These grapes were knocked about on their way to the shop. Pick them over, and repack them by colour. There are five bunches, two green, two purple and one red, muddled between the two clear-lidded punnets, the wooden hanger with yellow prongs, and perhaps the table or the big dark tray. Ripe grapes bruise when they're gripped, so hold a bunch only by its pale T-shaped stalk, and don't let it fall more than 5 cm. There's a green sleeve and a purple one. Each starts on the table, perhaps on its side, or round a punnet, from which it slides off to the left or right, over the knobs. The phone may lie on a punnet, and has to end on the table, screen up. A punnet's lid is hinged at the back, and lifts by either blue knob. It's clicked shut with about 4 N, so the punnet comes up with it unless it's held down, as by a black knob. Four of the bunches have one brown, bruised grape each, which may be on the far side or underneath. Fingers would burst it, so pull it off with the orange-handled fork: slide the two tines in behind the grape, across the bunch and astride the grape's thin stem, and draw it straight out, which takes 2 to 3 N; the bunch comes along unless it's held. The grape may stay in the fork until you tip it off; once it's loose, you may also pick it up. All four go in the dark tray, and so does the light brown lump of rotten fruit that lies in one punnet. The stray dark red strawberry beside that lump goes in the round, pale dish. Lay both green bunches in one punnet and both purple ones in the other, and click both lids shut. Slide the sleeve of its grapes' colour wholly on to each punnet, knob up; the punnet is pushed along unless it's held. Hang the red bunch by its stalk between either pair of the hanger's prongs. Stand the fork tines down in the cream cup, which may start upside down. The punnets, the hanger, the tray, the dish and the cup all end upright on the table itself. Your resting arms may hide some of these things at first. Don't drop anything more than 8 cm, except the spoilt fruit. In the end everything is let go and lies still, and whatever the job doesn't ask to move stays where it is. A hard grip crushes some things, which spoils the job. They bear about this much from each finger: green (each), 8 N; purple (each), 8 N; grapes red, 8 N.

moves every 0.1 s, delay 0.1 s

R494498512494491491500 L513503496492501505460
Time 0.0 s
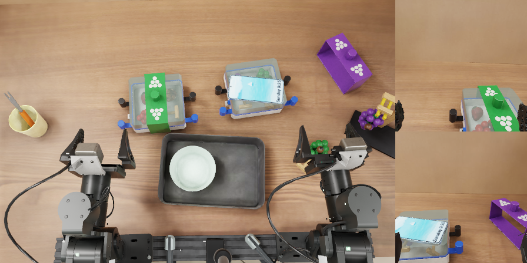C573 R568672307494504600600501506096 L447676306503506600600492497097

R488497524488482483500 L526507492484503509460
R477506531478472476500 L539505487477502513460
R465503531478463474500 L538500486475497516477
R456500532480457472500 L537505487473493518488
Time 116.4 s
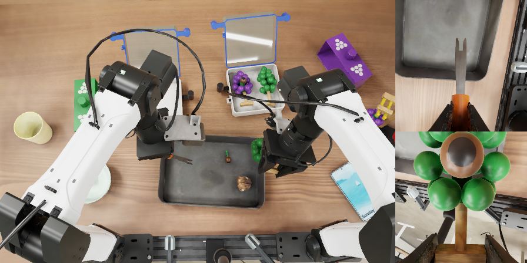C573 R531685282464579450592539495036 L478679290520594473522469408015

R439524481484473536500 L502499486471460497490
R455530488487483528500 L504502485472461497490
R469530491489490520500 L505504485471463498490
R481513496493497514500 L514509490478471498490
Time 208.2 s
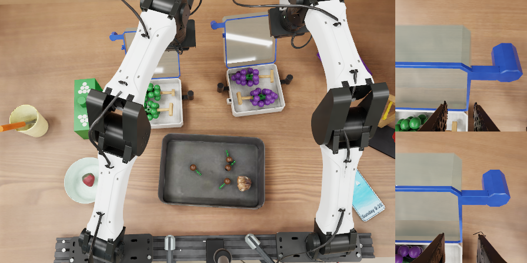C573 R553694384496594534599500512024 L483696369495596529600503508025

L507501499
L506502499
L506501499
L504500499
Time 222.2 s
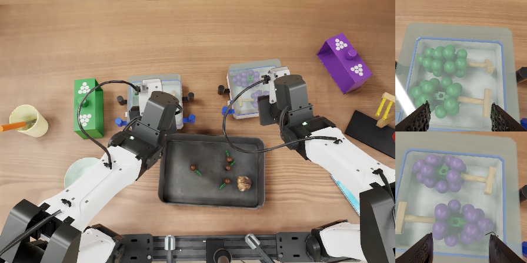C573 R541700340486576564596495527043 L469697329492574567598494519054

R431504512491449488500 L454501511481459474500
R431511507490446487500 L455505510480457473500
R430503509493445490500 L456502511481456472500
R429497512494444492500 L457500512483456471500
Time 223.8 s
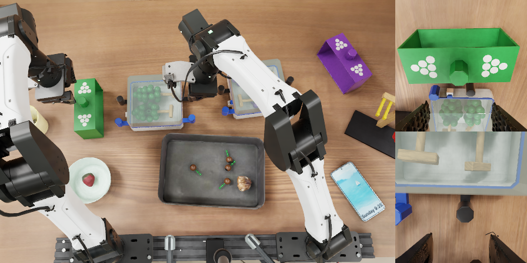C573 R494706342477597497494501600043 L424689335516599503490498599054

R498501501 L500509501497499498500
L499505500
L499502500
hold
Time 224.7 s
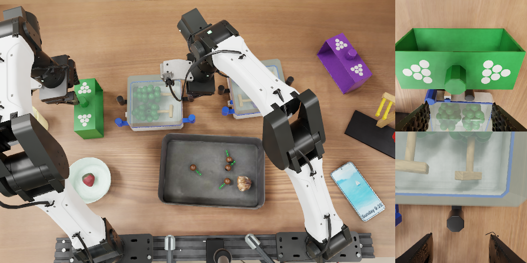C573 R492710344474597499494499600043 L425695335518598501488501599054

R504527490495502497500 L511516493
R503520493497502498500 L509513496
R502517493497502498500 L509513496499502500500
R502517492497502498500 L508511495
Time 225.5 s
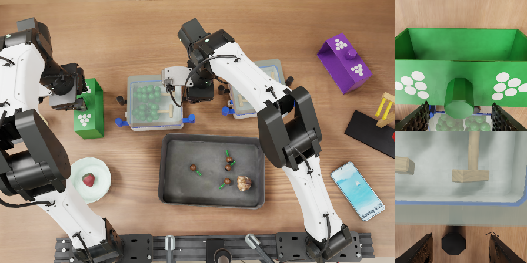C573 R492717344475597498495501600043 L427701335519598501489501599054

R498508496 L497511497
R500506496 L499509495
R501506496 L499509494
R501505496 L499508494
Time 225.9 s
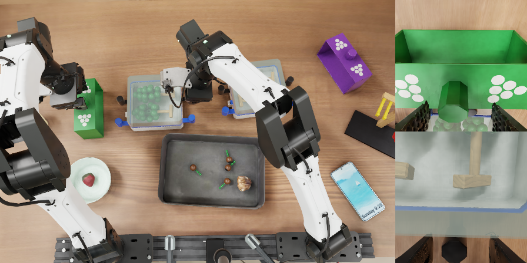C573 R491717344475597498494501600043 L426702336518598502489501599054

R501505496 L499508494
R501505495 L499508494
R502505495 L499506495
R502504497499500499492 L499504497499500500492
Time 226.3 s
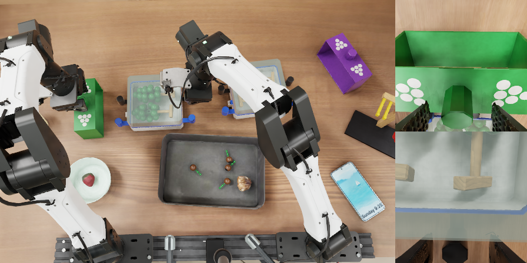C573 R491718343475597497495501600043 L426703335519598500488502599054

R501501499500500499492 L500502499500500500492
R501500500500500500484 L500501499500500500484
R501500501500500500484 L500500499500500500484
R501500501500500500484 L500499500500500500484
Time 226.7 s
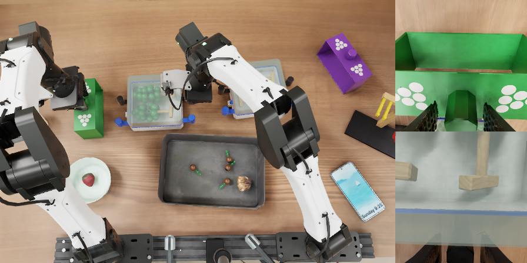C573 R491719343475597497495502600022 L426704334519598500488503599033

R501499501500500500486 L500499500500500500484
R501500500500500500488 L500499500500500500484
R500500501500500500492 L500499500500501500486
R501499501500500500492 L500499500500500500492
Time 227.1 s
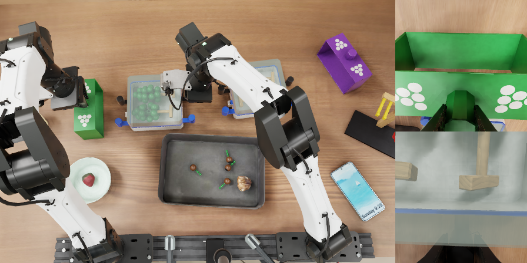C573 R491719343475597497495502600018 L426704334519598500488503599022

R500499501500500500492 L500499500500500501492
R500499501 L500499500501500500492
R500500501
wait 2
R503494503501500503490 L507489505501502500490
R507490506501500507490 L514479509501503499490
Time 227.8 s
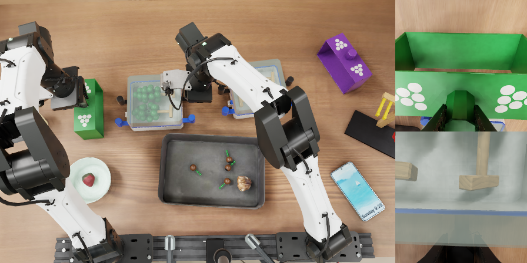C573 R491719343475597497495502600018 L426704334519598500488503599022

R507493503500500508490 L521475514502504498490
R508497501500500508490 L526475521504505498490
R507496501500501506490 L522484516503503498490
R508498500499502504490 L516493511501502498490
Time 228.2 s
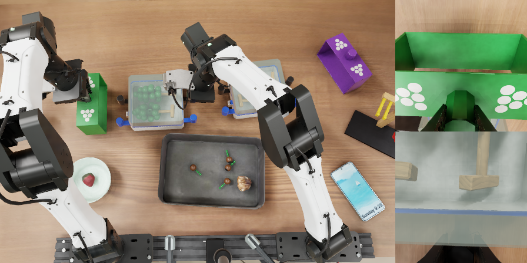C573 R492719343469595496493502600018 L432697337520598500493502600022

R510500499499502504490 L511497507
R511503498498502504490 L511500506
R512506497498502504490 L513500505500501500490
R513508496497503503490 L511500504
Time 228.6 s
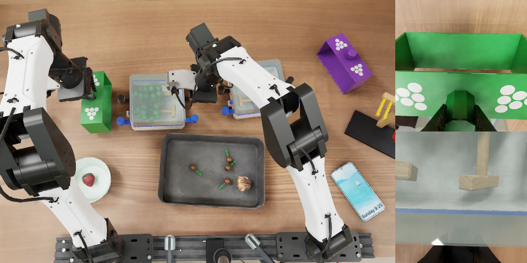C573 R492720343464593496492502600018 L434698337521598498493503600022

R514510495497503502490 L508500503
R513513493496503499490 L506500503
R512515492496503497490 L505500503
R512517491496503495490 L505500502
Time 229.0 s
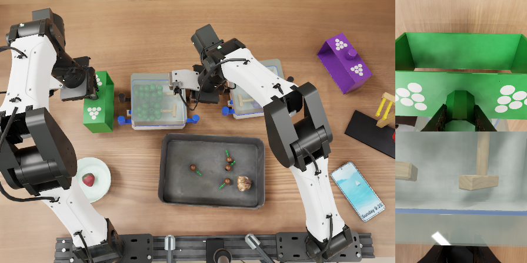C573 R492720343460592496492501600018 L435698337521598498493503600022

R511520489495503494490 L505500503
R511522488495503493490 L504500502
R510524487494503493490 L503500502
R511524488494503493490 L501499502
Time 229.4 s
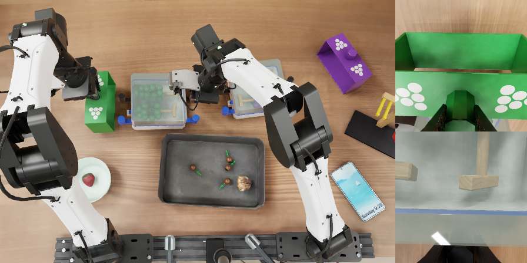C573 R492720343460592496492501600018 L436698337521598497493504600022

R511524489494503493490 L500498502
R512524490495503493490 L500498502
R511523490495503494490 L500498503
R511524489495503494490 L500498502
R512524489494503493490 L500499502
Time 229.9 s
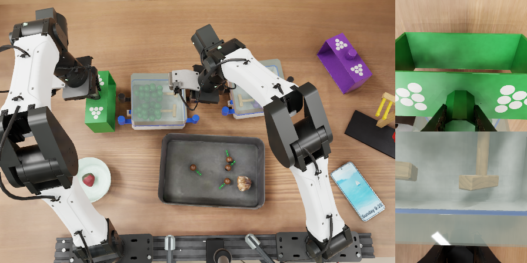C573 R492720343460592496492501600018 L436698338521598498493504600022

R512524489494503493490
R512524489494503493490
R511523490495503494490
R511523490495503494490
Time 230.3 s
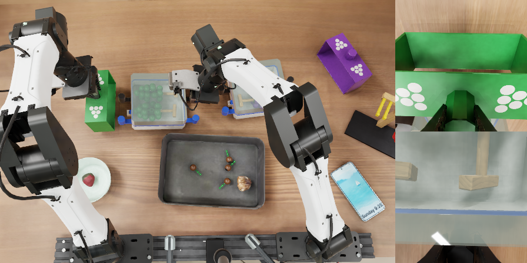C573 R492720343460592496492501600018 L436698338521598498493503600022

R512524489494503493490 L508499499501499498490
R512524489494503493490 L515499498503498497490
R511524490495503494490 L515499497502498497490
R511523490495503494490 L515500493501498497490
R512524489494503493490 L513497494502498498490
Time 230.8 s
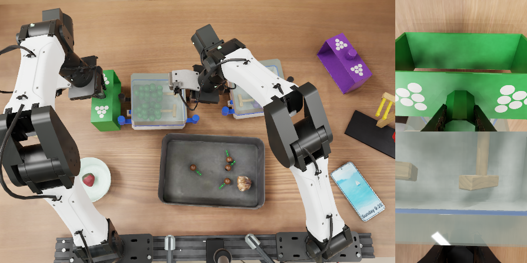C573 R492720343460592496492501600018 L440700339523597499493503600022

R512524489494503493490 L511496494
R511524489494503493490 L510494494
R511524490495503494490 L509493495
R511524490495503494490 L509493495
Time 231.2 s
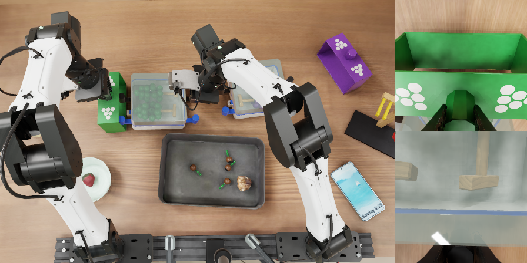C573 R492720343460592496492501600018 L443702339524597499492503600022

R512524489494503493490 L508493495
R512524489494503493490 L504494495501500501490
R511524489494503493490 L499495495
R511524490495503494490 L498495495
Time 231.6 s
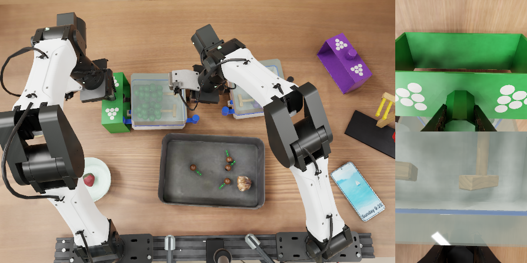C573 R492720343460592496492501600018 L445703339524597499492503600022

R511523490495503494490 L498495495
R512524489494503493490 L498495495
R512524489494503493490 L498495495
R511523489495503494490 L498495495
R511524490495503494490 L498494496
R512524489494503493490 L498495498
R512524489494503493490 L498496499
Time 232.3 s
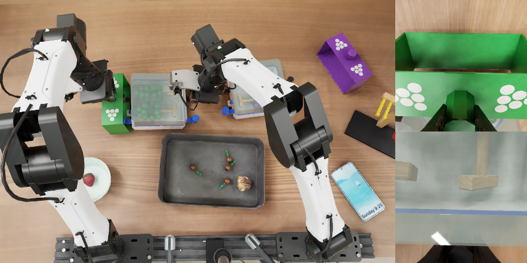C573 R492720343460592496492501600018 L445702338524597499492503600022

R511524489494503493490 L498498499
R511523490495503494490
R511523490495503494490
R512524489494503493490
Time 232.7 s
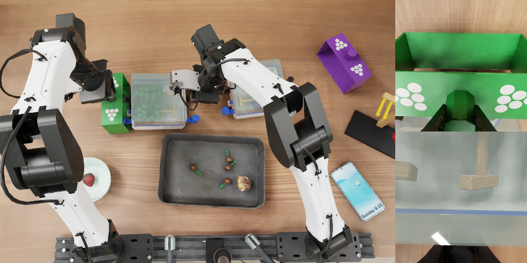C573 R492720343460592496492501600018 L445701337524597500492502600022

R512524489494503493490 L495501504500501496490
R511523490495503494490 L491503508500502491490
R511524490495503494490 L494503507500503493490
R512524489494503493490 L501505505500504496490
R512524489494503493490 L506508502498504498490
R511524489494503493490 L506509502498503498490
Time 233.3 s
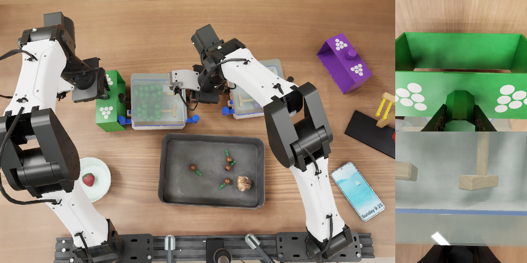C573 R492720343460592496492501600018 L441700338527596502492500600022

R511523490495503494490 L506509502498503498490
R511523490495503494490 L506509501498503498490
R512524489494503493490 L516507501498502495490
R512524489494503493490 L526506501499502493490
R511524490495503494490 L520508501498502495490
R511524490495503494490 L508511500497501498490
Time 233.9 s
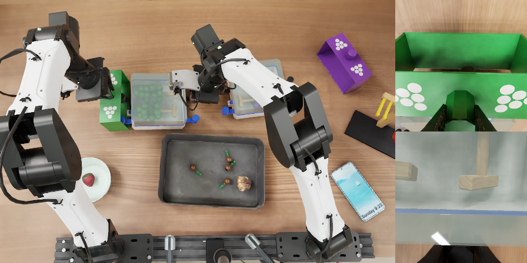C573 R492720343460592496492501600018 L446700339529596501496500600022

R512524489494503493490 L500510500497500499490
R512524489494503493490 L499510500497499499490
R512524489494503493490 L501496502498499499490
R511523490495503494490 L504483504500498500490
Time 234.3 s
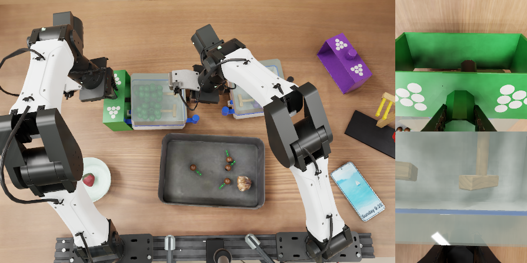C573 R492720343460592496492501600018 L446700338529596501496501600022

R511524490495503494490 L502491504499499500490
R512524489494503493490 L501501505500500499490
R512524489494503493490 L506501505501499500490
R511523490495503493490 L511501505501499502490
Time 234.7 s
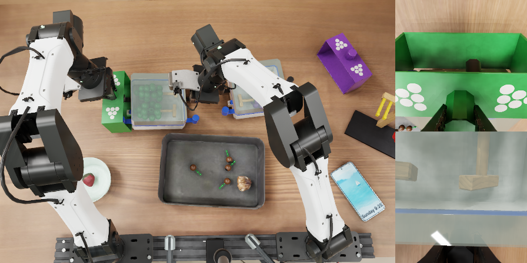C573 R492720343460591496492501600018 L446699337528596499495502600022

R511523490495503493490 L517502504500499504490
R511523490495503494490 L521502502500500505490
R511523490495503494490 L516501500500499504490
R512523490494503493490 L514500501500498504490
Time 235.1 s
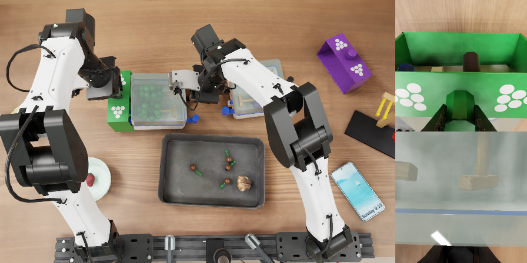C573 R492720343460591496492501600018 L452700338524597499497502600022

R512523489494503493490 L510498501500497504490
R511523490495503494490 L510498501501498504490
R511523490495503494490 L511499501501498504490
R511523490495503493490 L511499501501499504490
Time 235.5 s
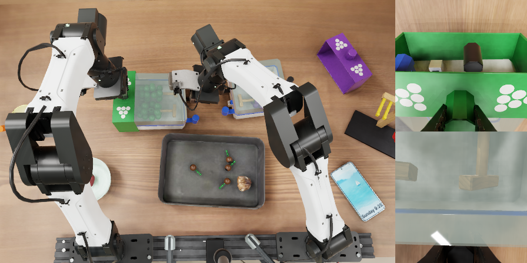C573 R492720343460591496492501600018 L454700338519598499495502600022

R512523489494503493490 L507501501500499502490
R512523490495503493490 L503502501499499499490
R511523490495503494490 L502502502
R511523490495503494490 L502502502
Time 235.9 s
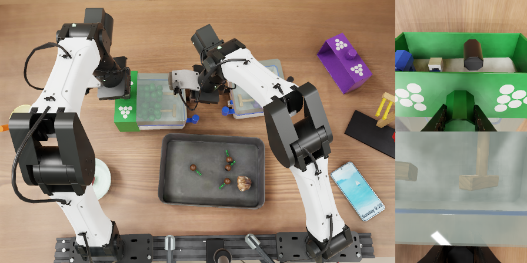C573 R492720343460591496492501600018 L454700338516599499495502600022

R512523489494503493490 L502502502
R512523489494503493490 L502502502
R511523490495503494490 L502502502
R511523490495503494490 L503502502
R512523490495503493490 L503501502
R512523489494503493490 L502501502
R512523490495503493490 L502501502
R511523490495503494490 L503501502
R512523490495503494490 L503502501
R512523489495503493490 L503502501
R512523489495503493490 L503502501
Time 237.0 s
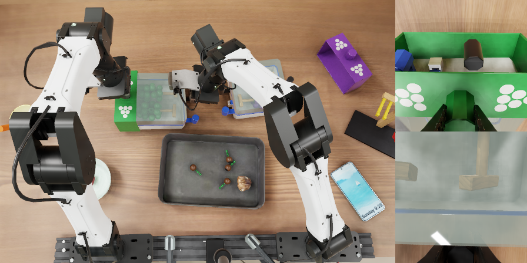C573 R492720343460591496493502600018 L454700339516599499495502600022

R512524489494503493490 L502501501
R512524489495502493490 L502501500
R512523490495502493490 L502501500
R512523490495502493490 L502501500
R512523490495502494490 L502501500
R512523490495502494490 L502501500
R512523490495502493490 L515506499499500501490
R511524490495502493490 L527511498498500502490
R511524490495502494490 L534513499
R512524490495502493490 L539514498
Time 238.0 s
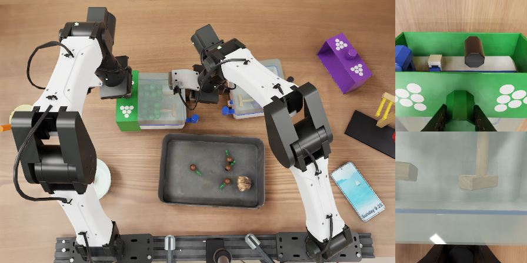C573 R492720343460591496494502600018 L458701339515599499494502600022

R512524490495501493490 L536510501499501501490
R512525490495501493490 L535506503501502501490
R512525490495501493490 L535505504
R512525489495501493490 L531504503501502502490
